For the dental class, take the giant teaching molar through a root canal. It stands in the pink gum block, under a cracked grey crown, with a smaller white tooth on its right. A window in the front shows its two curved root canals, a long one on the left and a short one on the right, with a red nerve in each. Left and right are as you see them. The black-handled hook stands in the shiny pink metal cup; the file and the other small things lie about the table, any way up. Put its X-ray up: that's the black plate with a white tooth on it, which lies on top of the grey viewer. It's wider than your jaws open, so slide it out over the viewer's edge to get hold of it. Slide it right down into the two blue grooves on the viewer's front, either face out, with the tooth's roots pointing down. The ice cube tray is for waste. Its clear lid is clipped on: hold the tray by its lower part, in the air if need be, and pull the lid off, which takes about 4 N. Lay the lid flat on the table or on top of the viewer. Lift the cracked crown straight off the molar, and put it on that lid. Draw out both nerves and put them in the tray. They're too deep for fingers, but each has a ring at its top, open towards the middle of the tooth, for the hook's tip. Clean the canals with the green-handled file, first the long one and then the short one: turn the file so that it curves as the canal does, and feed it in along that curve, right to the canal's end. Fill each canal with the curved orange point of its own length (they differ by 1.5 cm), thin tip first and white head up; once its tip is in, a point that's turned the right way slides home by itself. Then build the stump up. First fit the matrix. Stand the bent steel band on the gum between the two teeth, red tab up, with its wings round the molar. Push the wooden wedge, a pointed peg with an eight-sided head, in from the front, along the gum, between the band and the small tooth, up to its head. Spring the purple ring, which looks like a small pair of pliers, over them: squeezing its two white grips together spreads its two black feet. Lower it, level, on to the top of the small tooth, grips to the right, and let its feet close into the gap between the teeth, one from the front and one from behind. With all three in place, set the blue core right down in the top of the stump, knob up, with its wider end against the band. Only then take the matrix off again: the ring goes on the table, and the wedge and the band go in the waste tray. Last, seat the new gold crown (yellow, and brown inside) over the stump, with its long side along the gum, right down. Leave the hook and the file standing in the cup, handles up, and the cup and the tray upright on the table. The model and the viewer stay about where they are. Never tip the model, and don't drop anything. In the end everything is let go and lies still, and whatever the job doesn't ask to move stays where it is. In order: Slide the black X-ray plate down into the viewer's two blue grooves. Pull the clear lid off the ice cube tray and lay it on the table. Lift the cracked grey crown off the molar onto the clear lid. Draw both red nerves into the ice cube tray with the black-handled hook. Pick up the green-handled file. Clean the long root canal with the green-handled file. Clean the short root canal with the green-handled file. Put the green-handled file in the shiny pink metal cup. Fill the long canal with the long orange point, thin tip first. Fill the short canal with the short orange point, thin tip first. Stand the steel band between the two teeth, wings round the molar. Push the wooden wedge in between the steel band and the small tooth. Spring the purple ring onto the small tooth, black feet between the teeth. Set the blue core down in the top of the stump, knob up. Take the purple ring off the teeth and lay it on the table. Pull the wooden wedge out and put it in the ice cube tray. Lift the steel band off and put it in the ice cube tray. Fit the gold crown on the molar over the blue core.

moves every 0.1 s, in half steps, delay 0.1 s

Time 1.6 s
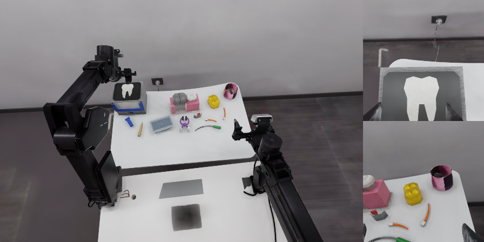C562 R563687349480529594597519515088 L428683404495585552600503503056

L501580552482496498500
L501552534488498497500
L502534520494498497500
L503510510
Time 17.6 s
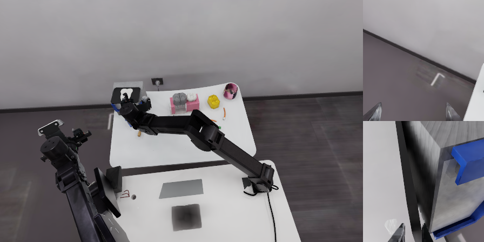C562 R425697381448531580502594465006 L389669327447546572582504558056

R502480502502502502495
R502492498
R502498498
hold
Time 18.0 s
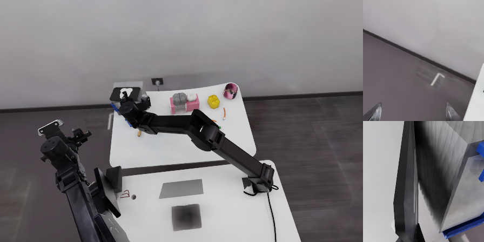C562 R425694382448529581500594466004 L389669327447546572582504558056

hold
R502482498500498498496 L509502507501502490465
R502468498 L521504514502504480465
R498450502504490498496 L534506522502508464478
R495434506510484501496 L544508526499510452495
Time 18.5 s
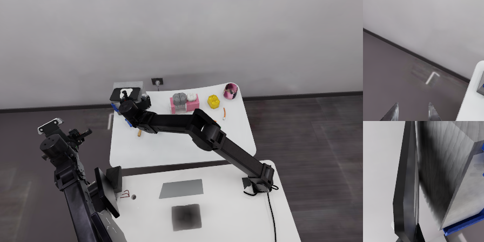C562 R425692381447532579503594465004 L391669330454550573583495556022

R498434516520470500496 L559508536496512435500
R502444524528458499496 L568508541493510425500
R513452531542444498496 L576504540488506418500
R525452535555438497496 L579502538485504414500
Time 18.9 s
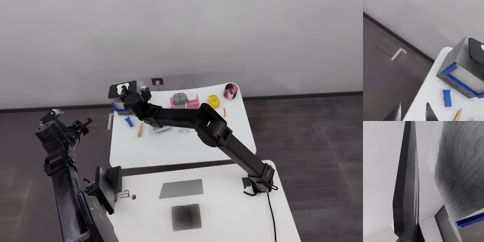C562 R427687384430526566514596477004 L402668338484566574577462551021

R538444526566436501496 L581500536479500413500
R545438513572438501496 L581498534475498413500
R553436491578442504496 L579492530468494416500
R562438480582446506496 L578490528464492418500
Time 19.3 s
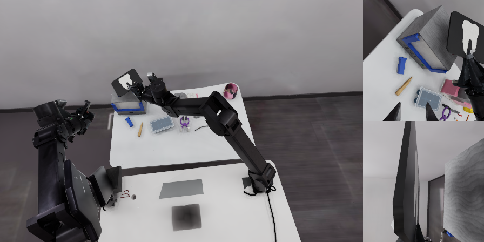C562 R437684389409510540518597517004 L415666347521574564549436559021

R572444467586450509496 L576490526458490419500
R580450460588452509496 L574488524454490421500
R587456450589454511496 L572484523449488425500
R592462443589458511496 L572482521447488426500
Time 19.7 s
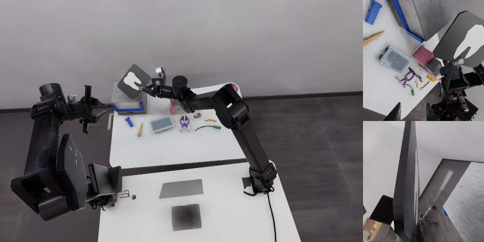C562 R452679384401496510503579562004 L427663354552571547514439578021

R590472441583462512496 L568482523441486430500
R584478442579466512496 L566482523439486432500
R569486453563474510496 L562482522434486435500
R558492460551480509496 L560480524432486437500
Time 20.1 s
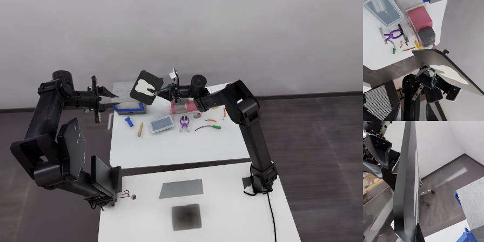C562 R468677375402492484482547587004 L438661362576558529488469594021

R539494474535488508496 L556482526432488441500
R526496484526492505496 L552482525431488443500
R511492495516498504496 L542486522440490454500
R502492500508500503496 L534486518447492463500
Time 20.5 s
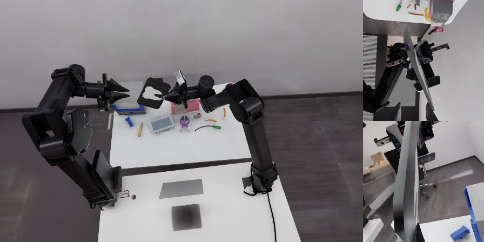C562 R474678371403493476475535590004 L445660368589543517478507597021

R500492502 L521490510464494474500
R500492502 L514494503476496483500
R500492502506502505496 L506492499485498490500
R500492502506502505496 L505490494491498491500
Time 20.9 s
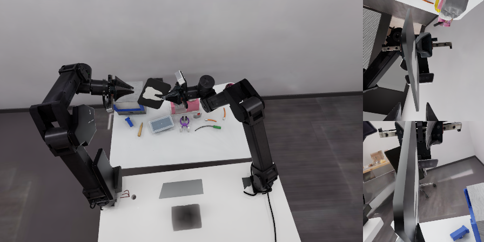C562 R474678371403493476475534591004 L448661372593535513477527594021

R500492502 L505490492493498491500
L505492492493500493500
L503490492495500493500
L503490492495500493500
